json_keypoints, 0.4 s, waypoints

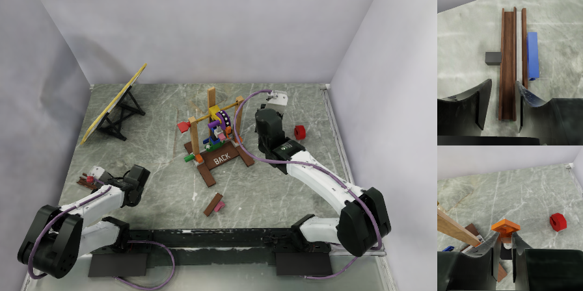R 372 -191 235, 95 -16 -28, -16 -99 0, 14. L 172 386 38, 36 81 -46, 91 -40 1, 35. Camera -180 -11 963, 51 -2 -86, -1 -100 1
{"right": {"points": [258.1, -171.9, 268.7, 374.5, -173.9, 235.0, 368.9, -207.4, 234.9]}, "left": {"points": [128.2, 288.2, 92.7, 197.0, 374.5, 38.0, 146.7, 396.8, 37.6]}}

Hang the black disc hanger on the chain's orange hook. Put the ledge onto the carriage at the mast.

{"right": {"points": [147.2, -154.1, 257.1, 253.3, -106.3, 226.1, 260.0, -125.2, 226.2]}, "left": {"points": [129.8, 287.4, 94.5, 199.8, 373.4, 40.7, 148.8, 396.0, 39.5]}}
